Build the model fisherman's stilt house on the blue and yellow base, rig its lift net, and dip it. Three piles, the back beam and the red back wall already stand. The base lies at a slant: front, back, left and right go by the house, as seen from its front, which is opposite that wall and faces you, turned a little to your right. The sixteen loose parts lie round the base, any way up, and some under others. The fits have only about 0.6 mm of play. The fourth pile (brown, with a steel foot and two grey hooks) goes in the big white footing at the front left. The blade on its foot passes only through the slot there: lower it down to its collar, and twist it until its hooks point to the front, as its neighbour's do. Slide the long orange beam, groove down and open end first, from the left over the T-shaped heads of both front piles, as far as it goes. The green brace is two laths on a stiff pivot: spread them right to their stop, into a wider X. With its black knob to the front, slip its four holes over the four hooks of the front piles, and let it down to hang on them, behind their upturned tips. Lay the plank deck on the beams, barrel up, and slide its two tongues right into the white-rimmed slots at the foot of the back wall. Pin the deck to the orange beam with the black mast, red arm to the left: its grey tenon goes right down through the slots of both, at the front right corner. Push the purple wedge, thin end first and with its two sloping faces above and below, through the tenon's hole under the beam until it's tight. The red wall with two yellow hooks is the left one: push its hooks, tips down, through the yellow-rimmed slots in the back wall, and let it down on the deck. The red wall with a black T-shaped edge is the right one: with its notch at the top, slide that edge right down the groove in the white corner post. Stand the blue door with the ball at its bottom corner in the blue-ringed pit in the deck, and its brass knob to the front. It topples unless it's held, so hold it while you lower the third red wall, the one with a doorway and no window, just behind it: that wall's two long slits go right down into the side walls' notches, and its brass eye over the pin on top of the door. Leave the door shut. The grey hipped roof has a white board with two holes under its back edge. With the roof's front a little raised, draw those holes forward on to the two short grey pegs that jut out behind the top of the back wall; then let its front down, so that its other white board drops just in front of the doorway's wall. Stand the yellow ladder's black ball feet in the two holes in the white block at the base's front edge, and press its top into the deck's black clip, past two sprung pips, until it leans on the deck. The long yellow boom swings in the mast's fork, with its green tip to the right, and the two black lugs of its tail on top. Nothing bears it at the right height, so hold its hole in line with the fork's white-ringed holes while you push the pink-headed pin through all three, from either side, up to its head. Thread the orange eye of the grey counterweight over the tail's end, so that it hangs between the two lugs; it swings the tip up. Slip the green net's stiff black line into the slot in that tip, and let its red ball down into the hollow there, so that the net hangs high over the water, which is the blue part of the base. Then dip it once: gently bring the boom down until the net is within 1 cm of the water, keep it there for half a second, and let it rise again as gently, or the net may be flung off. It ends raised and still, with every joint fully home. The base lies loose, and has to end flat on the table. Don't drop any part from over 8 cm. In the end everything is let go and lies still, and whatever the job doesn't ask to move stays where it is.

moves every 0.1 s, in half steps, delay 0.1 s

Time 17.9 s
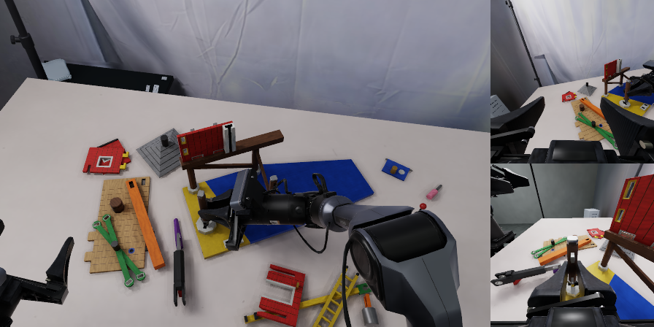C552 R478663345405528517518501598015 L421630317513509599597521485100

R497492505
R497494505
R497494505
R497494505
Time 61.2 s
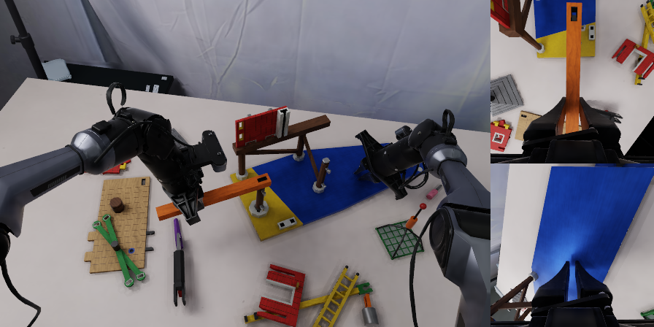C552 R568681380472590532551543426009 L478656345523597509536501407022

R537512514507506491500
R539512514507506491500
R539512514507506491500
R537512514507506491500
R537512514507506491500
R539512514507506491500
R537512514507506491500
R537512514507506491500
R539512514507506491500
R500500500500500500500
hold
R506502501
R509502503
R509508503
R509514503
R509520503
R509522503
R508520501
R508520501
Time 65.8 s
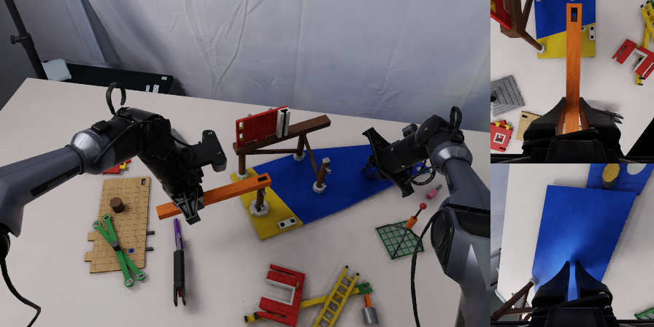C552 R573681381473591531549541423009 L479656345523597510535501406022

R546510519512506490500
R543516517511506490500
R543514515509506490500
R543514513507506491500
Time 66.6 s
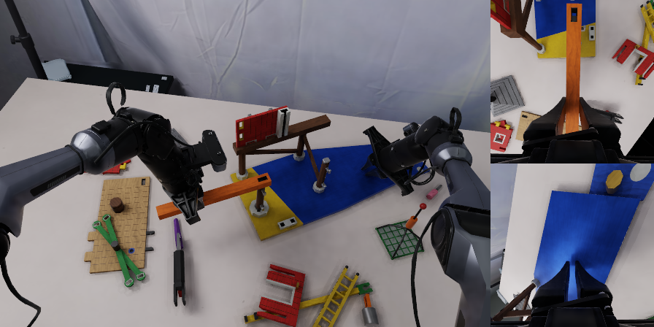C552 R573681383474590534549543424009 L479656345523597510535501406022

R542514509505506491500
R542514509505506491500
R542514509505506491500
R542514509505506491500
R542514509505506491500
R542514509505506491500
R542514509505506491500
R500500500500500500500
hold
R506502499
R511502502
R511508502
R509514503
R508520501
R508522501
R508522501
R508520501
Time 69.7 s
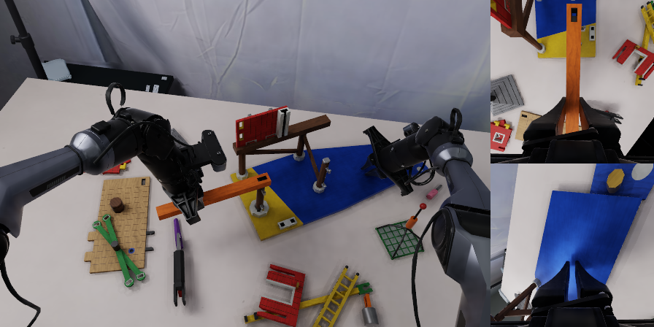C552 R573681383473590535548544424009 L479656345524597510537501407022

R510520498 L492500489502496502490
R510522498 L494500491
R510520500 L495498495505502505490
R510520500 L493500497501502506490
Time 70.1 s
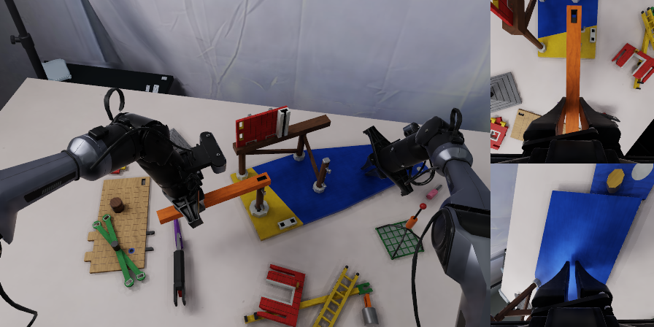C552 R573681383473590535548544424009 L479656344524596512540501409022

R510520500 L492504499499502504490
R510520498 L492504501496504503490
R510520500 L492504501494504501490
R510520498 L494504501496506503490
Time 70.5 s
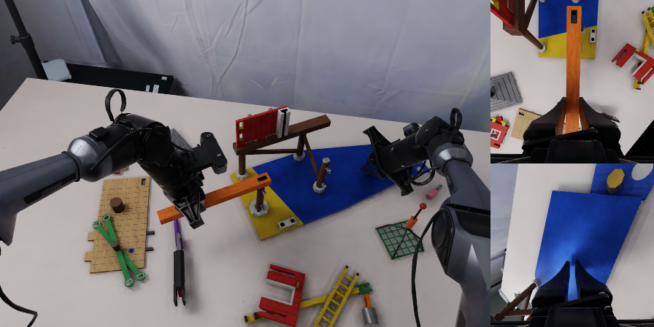C552 R573681383473590535548544424009 L479656344524596513541502409022

R510520500 L494502501501506504490
R510520500 L496502501503506506490
R510520500 L496500501505506507490
R510522498 L496500501501504506490
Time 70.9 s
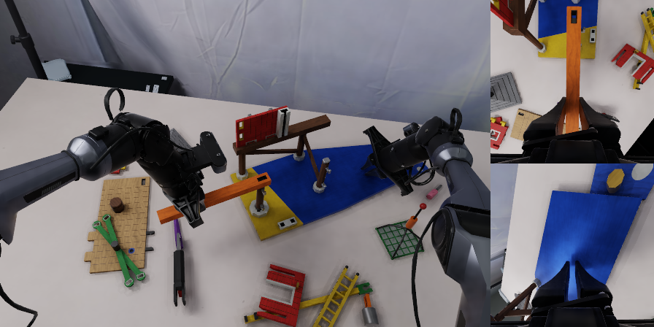C552 R573681383473590535548544424009 L479656344524596512541501409022

R510522498 L496500501498502502490
R510520498 L494502501
R510520500 L496506501
R510520500 L502506500
R510520500 L509504503499504504490
R510520500 L511502502
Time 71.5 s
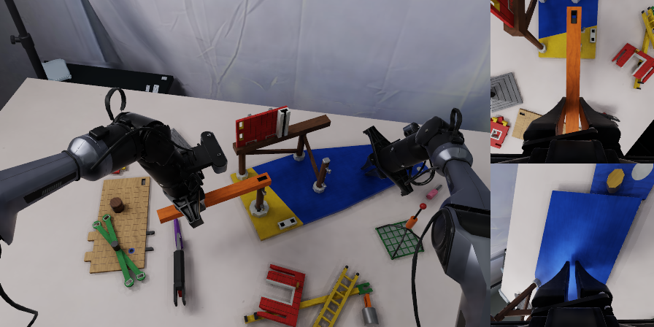C552 R573681383473590535548544424009 L479656344524596513540502408022

R510520500 L513504506
R510520498 L513504506
R510522498 L511506504
R510522498 L504508501
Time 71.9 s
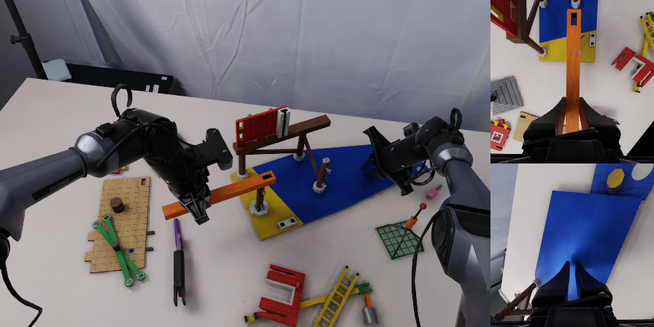C552 R573681383473590535548544424009 L482655345524596513540502408022

R510520500 L498508498
R510520500 L496510499
R510520500 L493510497499504504490
R510520498 L493508497
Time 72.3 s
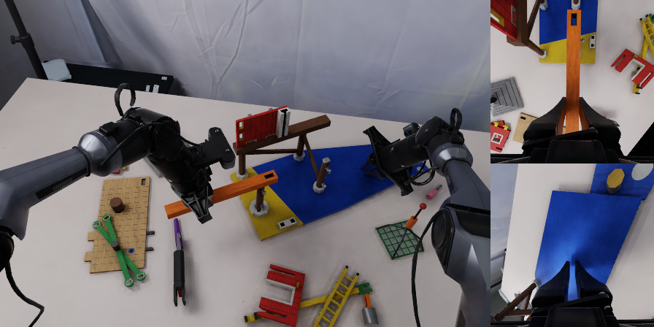C552 R573681383473590535548544424009 L483655345524596513540502408022

R510522498 L495508497
R510520500 L495508497
R510520500 L495508497
R510520500 L495508497
R510520498 L495506497
R510520498 L495506497
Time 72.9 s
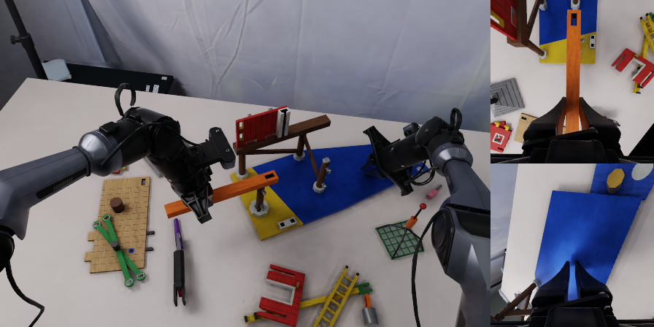C552 R573681383473590535548544424009 L483655346524596513539503408022

R510522498 L495506497
R510520500 L497506496
R510520500 L497506496
R510520500 L497504496
R510520500 L497504496
R510520500 L497504496
R510520500 L497504496
R510520500 L497504496
R510520500 L497504496
R510520500 L497504496
R510520498 L498504498
R510522498 L498504498
R510520498 L498502498
R510518500
R510520500 L498502498
R510520500 L498502498
R510520500
R510520500
R510520500 L500502498500498498490
R510520500 L500500500501498494490
R510520500 L500500502503498493490
R510520500 L500500500503498491490
R510520498 L500498502503498491490
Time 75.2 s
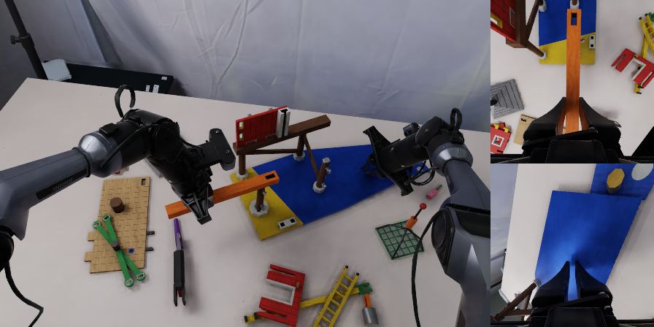C552 R573681383473590535548544424008 L483655346526596514538503408022

R510522498 L502496502503498491490
R510520498 L511494504
R510518500 L517494505501500496490
R510520500 L517494505
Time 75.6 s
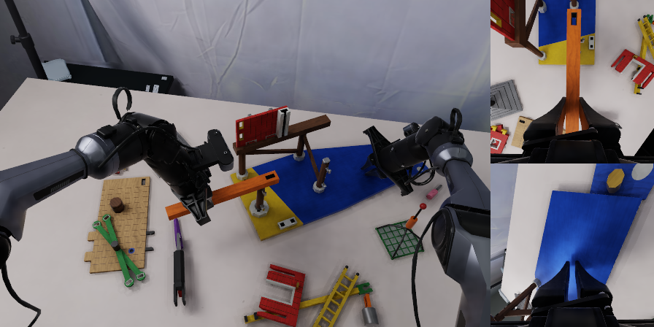C552 R573681383473590535548544424008 L483656346527595514538502408022

R510520500 L520492511
R510520500 L526492512
R510520500 L529494513
R510520500 L533494513505498495490
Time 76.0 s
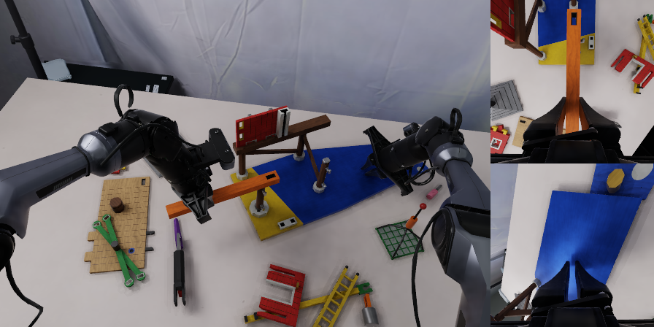C552 R573681383473590535548544424008 L483656346526596512538501407022

R510520500 L535494514505496495490
R510520500 L539494516505496493490
R510520500 L537494514505496493490
R510520498 L535494514507496491490
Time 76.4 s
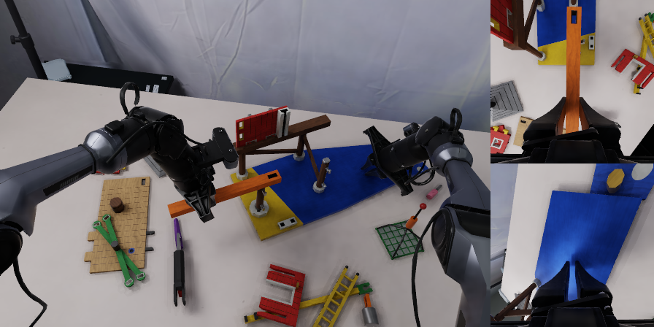C552 R573681383473590535548544424008 L484656346525596512538501407022

R510522498 L533492513507496491490
R510520498 L533492513507496491490
R510520500 L533492515508496488490
R510520500 L533492513508498488490
R510520500 L533492515508498488490
R510520500 L533492515508498488490
R510520500 L533492515508498488490
R510520500 L533492515508498488490
R510520500 L533492515508498488490
R510520498 L533492515508498488490
R510520498 L533492515508498488490
R510520498 L524492512507496491490
R510520500 L516492512507496493490
R510520500 L512492508507496493490
R510520500 L507492507505496495490
R510520500 L503492506505496495490
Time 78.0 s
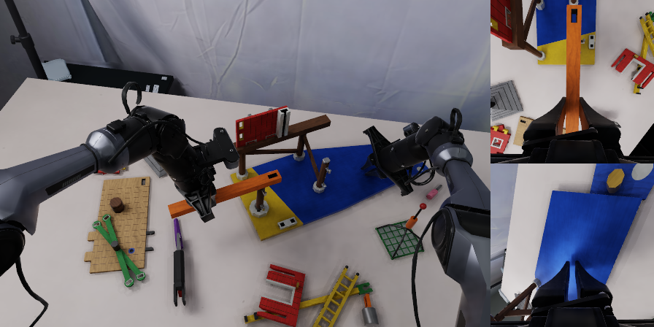C552 R573681383473590535548544424008 L484656346524596511538501407022

R510520500 L498492502504496497490
R510520500 L494492501
R510520498 L491492497
R510520498 L495492497504496499490
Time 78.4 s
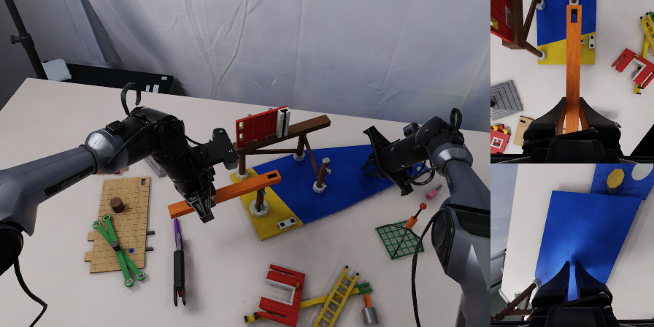C552 R573681383473590535548544424008 L484656346524596512538502407022

R510520500 L503490495506498501490
R510520500 L504492497502498500490
R510520500 L502492500500498498490
R510520500 L500494502497498496490
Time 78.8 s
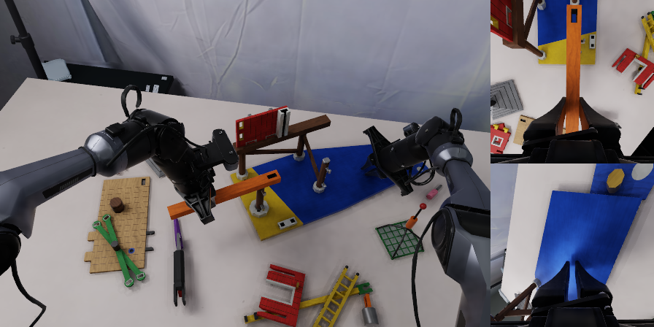C552 R573681383473590535548544424008 L484656346524596513539503408022

R510520500 L500494502495498497490
R510520500 L502492502499500496490
R510522498 L502492502502500498490
R510522498 L504490501506500499490
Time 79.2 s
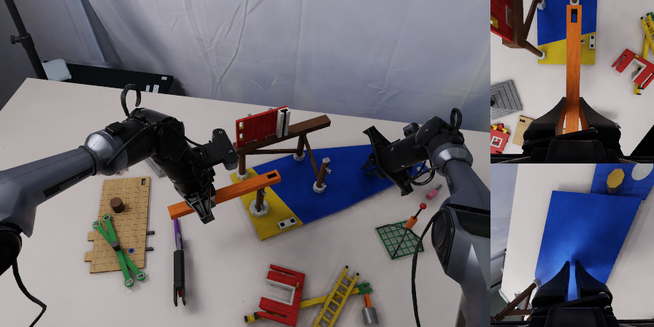C552 R573681383473590535548544424008 L484656346524596512539502408022

R510522498 L504490501506500501490
R510520500 L503490504504498499490
R510520500 L503490504499498496490
R510520500 L503492504
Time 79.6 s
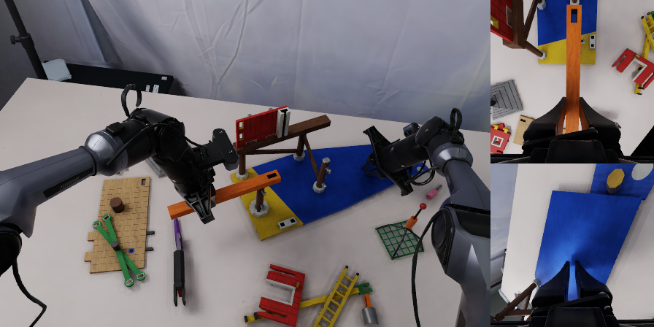C552 R573681383473590535548544424008 L484656346524596512539502408022

R510522498 L502494502
R510522498 L509494503
R510522498 L515492506502500500490
R510520498 L517492505
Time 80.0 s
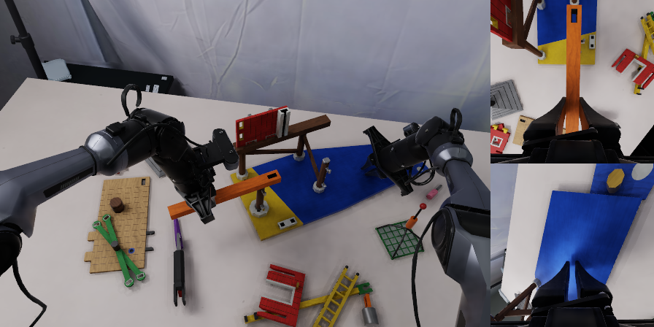C552 R573681383473590535548544424008 L484656346524596512539502408022

R510520500 L520492509
R510520500 L524494510
R510520500 L526494510
R510522498 L522494509503498495490
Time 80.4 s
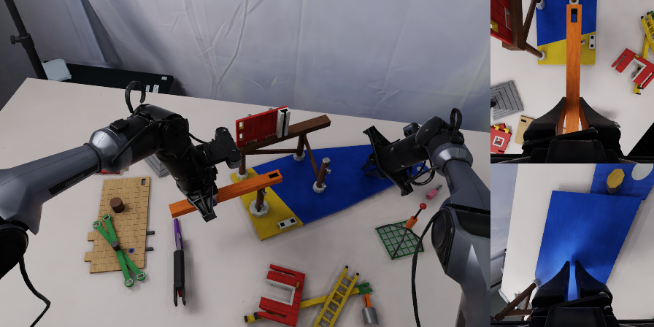C552 R573681383473590535548544424008 L485656346522597511538502407022

R510520498 L519494507505498495490
R510520498 L517494507505498495490
R510520500 L517494507505498495490
R510520500 L517494507505498495490
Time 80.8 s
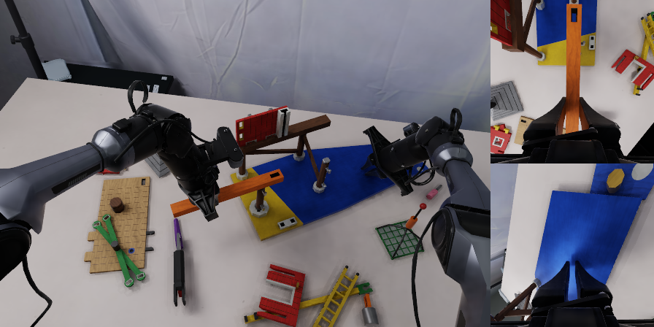C552 R573681383473590535548544424008 L485656347522597511538502408022

R510520500 L515494508503498495490
R510520500 L513494508503500495490
R510520500 L511496506
R510520500 L511496506
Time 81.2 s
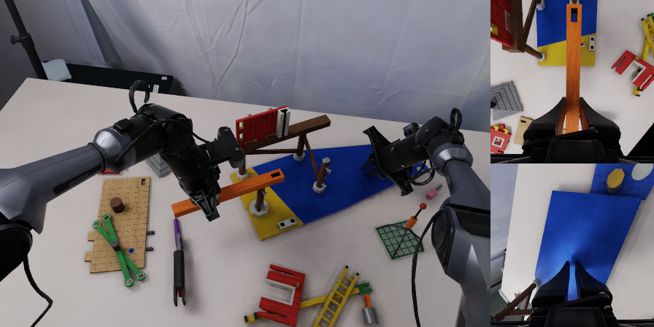C552 R573681383473590535548544424008 L486656347522597511539502408022

R510520500 L511494506
R510520500 L511496506
R510520498 L509496507
R510522498 L509496507
R510520498 L509496505
R510520500 L509496505
R510520500 L509496505
R510520500 L509496507
R510520500 L509496505
R510520500 L509496505
R510520500 L509496505
R510520498 L501494506
R510520498 L495494505504498497490
R510522498 L490494504
R510520500 L486494500
R510520500 L492494499504498499490
R510520500 L496494499506500499490
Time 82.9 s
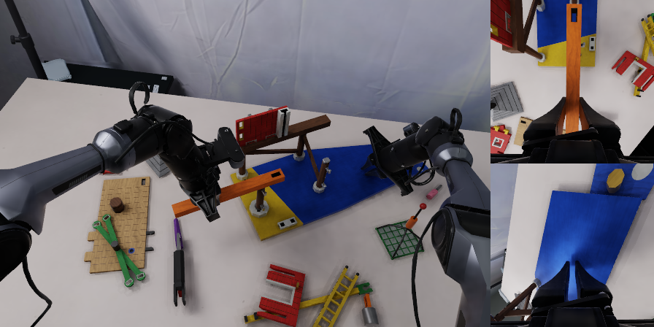C552 R573681383473590535548544424008 L486656347523597512539502408022

R510520500 L494494499502498500490
R510520500 L494496501500498498490
R510520498 L494496503498498498490
R510520498 L494496503495498497490
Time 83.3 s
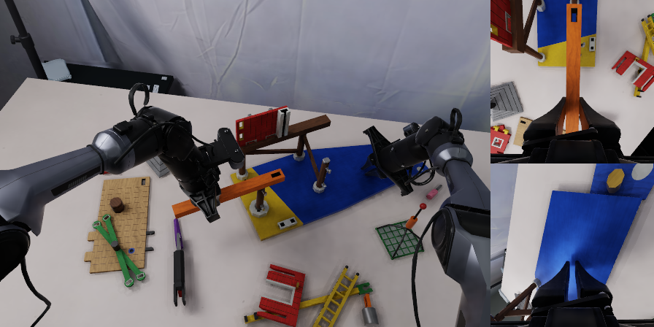C552 R573681383473590535548544424008 L486656347523597512539503408022

R510520500 L494494503500500498490
R510520500 L496494503502500500490
R510520500 L496492503504500501490
R510520498 L497490505506500501490
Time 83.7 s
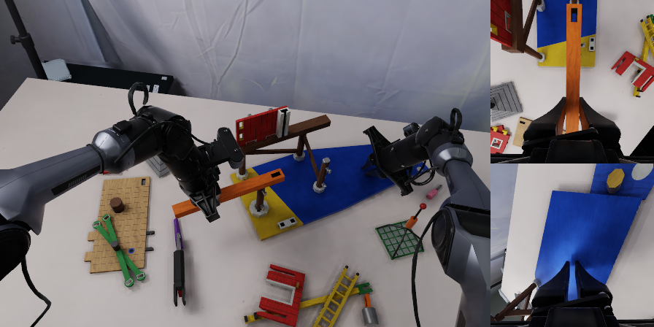C552 R573681383473590535548544424008 L486656347523597512539502408022

R510520498 L497490505502498500490
R510520498 L496492503
R510520500 L496494503
R510520500 L496496503
R510520500 L501496506
R510520500 L507494507
R510520500 L511492506
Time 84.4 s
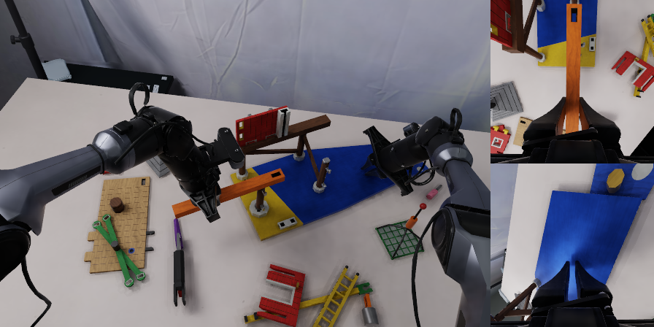C552 R573681383473590535548544424008 L486656347523597512539502408022

R510520500 L515494508
R510520498 L520494511
R510520498 L520496511
R510520498 L518496509
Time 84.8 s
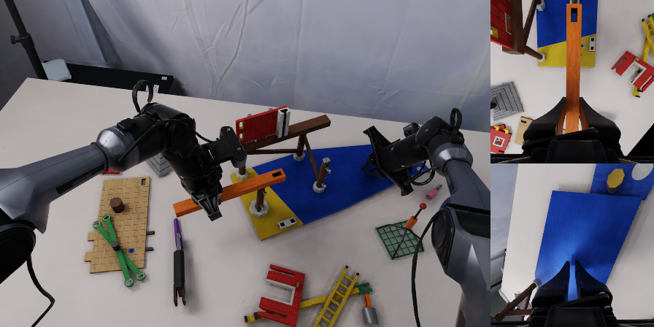C552 R573681383473590535548544424008 L486656347522597511539502408022

R510520500 L513496508
R510520500 L512496508
R510520500 L512496508
R510520500 L509496507
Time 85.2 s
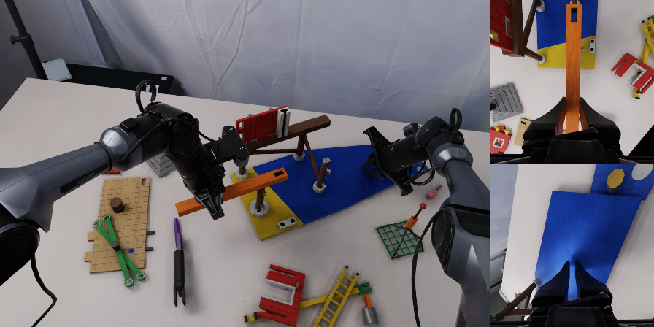C552 R573681383473590535548544425008 L487656347522597511539502408022

R510520500 L509496507
R510520498 L509496507
R510520498 L507496507
R510520498 L507496507
R510520500 L507496507
R510520500 L507496507
R510520500 L507496507
R510520500 L507496507
R510520500 L507496507
R510520500 L507494507
R510520498 L501494506
R510522498 L495494505
R510522498 L492494503
R510520500 L488494500
R510520500 L490494500
R510520500 L494494499506500499490
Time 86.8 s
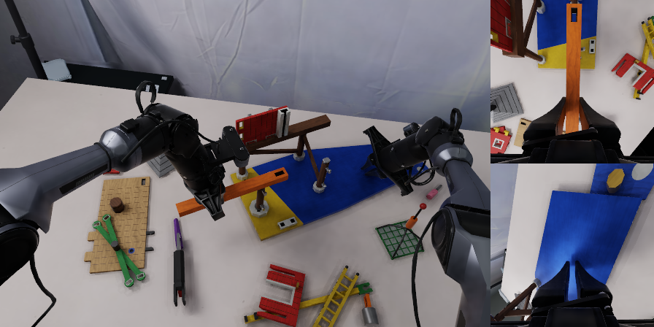C552 R573681383473590535548544425008 L488656347522597512539502408022

R510522498 L494494501502500500490
R510522498 L492496503500498498490
R510520498 L492496503498500498490
R510520500 L493496505495500497490
R510520500 L494494503498500498490
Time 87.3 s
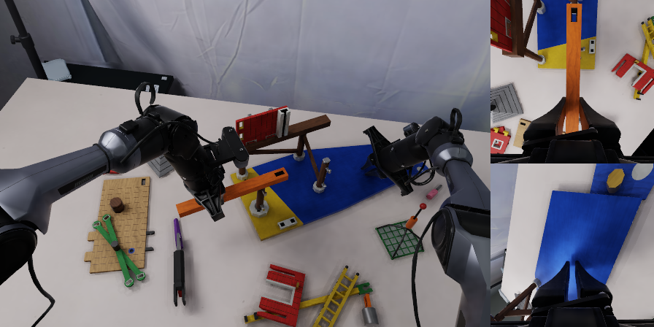C552 R573681383473590535548544425008 L488656347523597512539502408022

R510520500 L496494503502500500490
R510522498 L496492503504500501490
R510522498 L496490503506500501490
R510522498 L496490503504498499490
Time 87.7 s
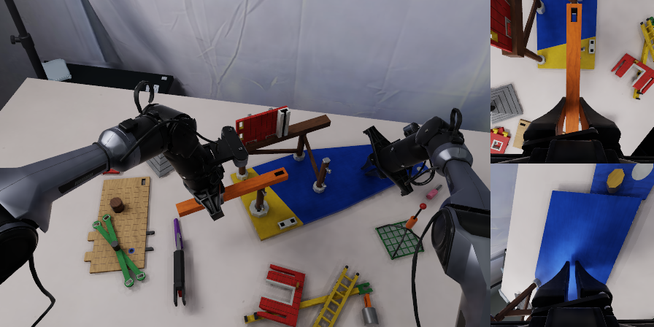C552 R573681383473590535548544425008 L487656347523597511539502408022

R510520498 L496492503500498500490
R510520498 L496494503
R510520500 L496496503
R510520500 L501496506
R510520500 L507494507
R510520500 L511494506
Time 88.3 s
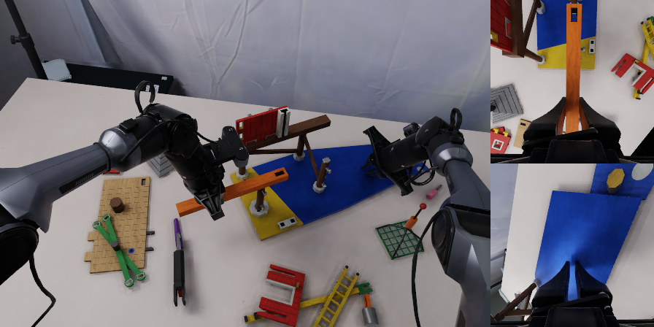C552 R573681383473590535548544425008 L488656347523597512539502408022

R510520500 L515494508
R510520498 L520494511
R510522498 L520496511
R510520498 L513496508
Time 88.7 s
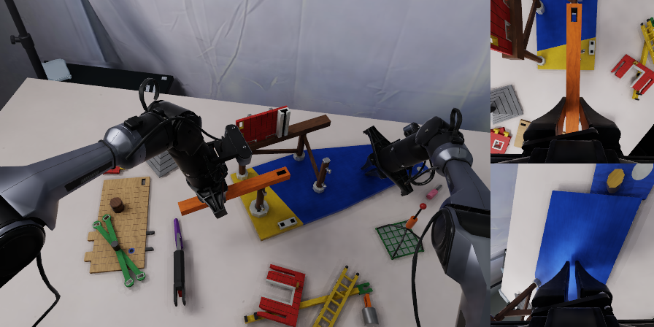C552 R573681383473590535548544425008 L489656348522597511539501408022

R510520500 L509496507
R510520500 L509496507
R510520500 L507496505
R510520498 L505496505
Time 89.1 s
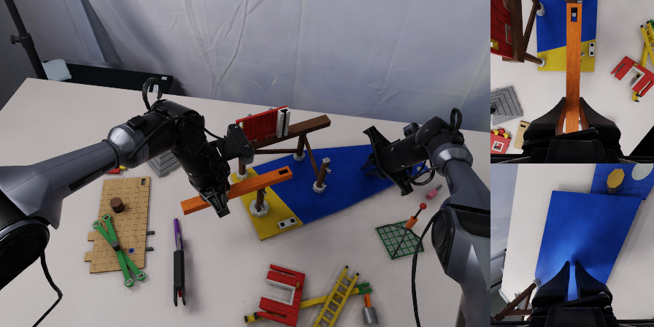C552 R573681383473590535548544425008 L490656348522597511539501408022

R510520498 L505496505
R510520498 L505496505
R510520500 L503496504
R510520500 L503496504
R510520500 L503496504
R510520498 L503496504
R510522498 L503496504
R510520498 L503496504
R510520500 L503496504
R510520500 L503498504
R510520500 L503496504
R510520498 L503496504
R510520498 L505496503
R510520498 L511496506
R510520500 L518496509
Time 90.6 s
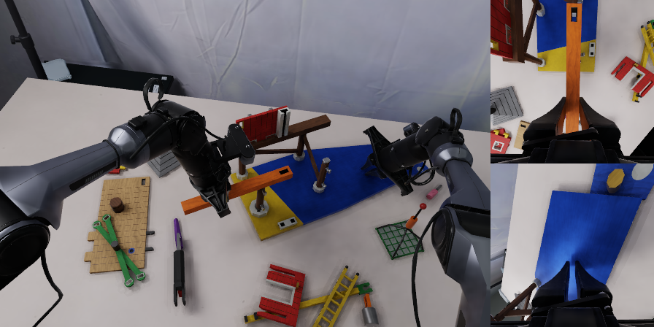C552 R573681383473590535548544425008 L490656348522597511539502408022

R510520500 L516496510
R510520500 L518496509502500500490
R510520498 L520496509
R510520498 L520496509
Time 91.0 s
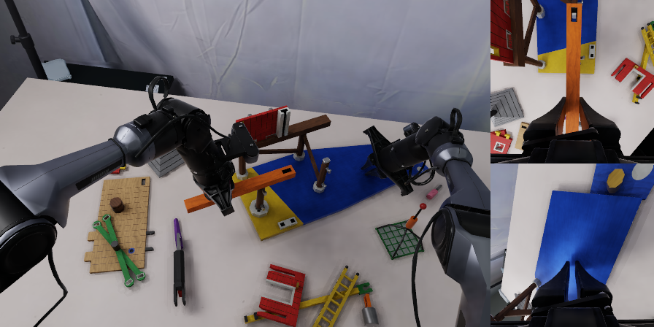C552 R573681383473590535548544425008 L492656349521597511539502408022

R510520500 L516496510
R508520501 L515496508
R510520498 L513496508
R510522496 L507496505
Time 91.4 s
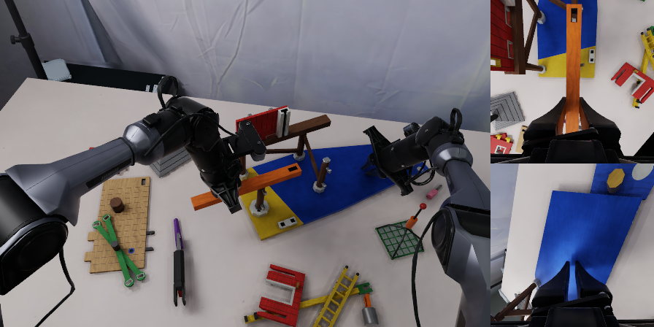C552 R573681383473590535548544425008 L495656350521597512539502408022

R510520498 L502496502
R510520498 L498496500
R508520501 L498496500
R510520498 L496496501
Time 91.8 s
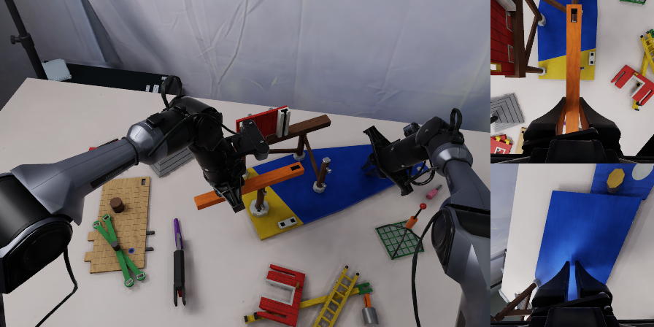C552 R573681383473590535548544425008 L496656351522597512539502408022

R510520498 L496496501
R510520498 L496496501
R510520500 L496496499
R510520498 L496496501
R510520498 L496498499
R510520498 L496498499
R508520499 L496498499
R510520498 L496498501
R510520498 L502498502
R510520498 L511498502500502498490
R510520500 L522498509
R510520500 L533498515
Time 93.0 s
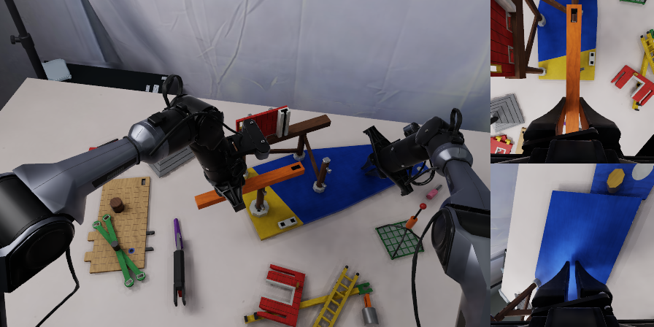C552 R573681383473590535548544425008 L496656351521597511539502408022

R510520498 L531498513
R508522497 L530498511
R510520498 L528500510
R510520500 L528498510
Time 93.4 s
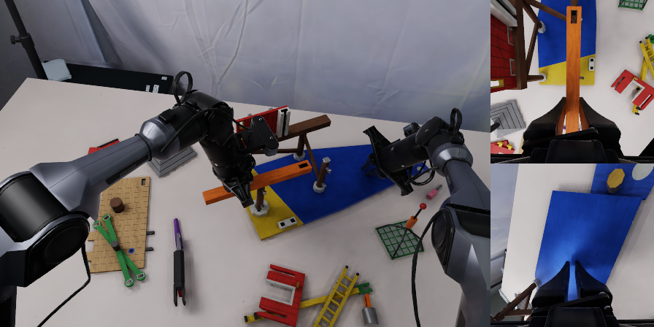C552 R573681383473590535548544425008 L500655353522597511538502407022

R510520498 L526498508
R508520499 L515498506
R510520498 L513500504
R510520498 L515498504
